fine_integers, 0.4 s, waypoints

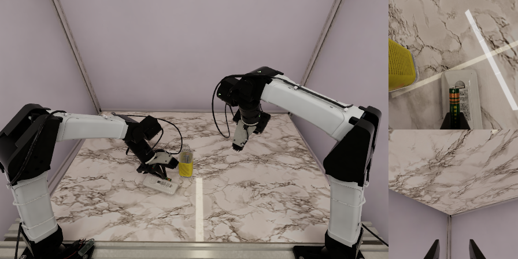R 344 -207 222, 42 -35 -84, 63 78 -1, 30. L 249 117 60, -20 -50 -84, -93 37 0, 9. Camera -160 8 636, 76 -1 -65, 0 -100 2
34361,-20700,22217,8567,24407,-2667,3008,24874,11654,5968,14791,-21888,4337,906

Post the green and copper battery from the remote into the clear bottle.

34389,-20661,22194,8632,24418,-2644,3030,25376,11157,10468,14214,-26366,3475,0
